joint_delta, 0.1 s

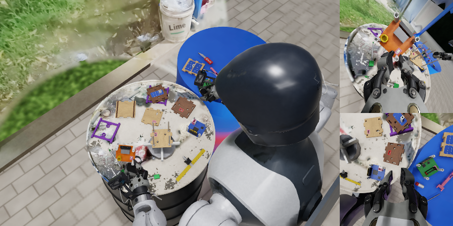R joints -85 -31 85 -131 -32 14 65, 392 -239 115, 56 29 -78, 42 -91 -4, 21. L joints 99 -21 -55 -124 10 4 29, 374 198 122, 87 -47 -13, -33 -77 56, 11. Camera -13 398 1192, 36 -37 -86, -72 -70 0

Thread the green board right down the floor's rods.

R443529575564524482505506 L500500500500500500500489
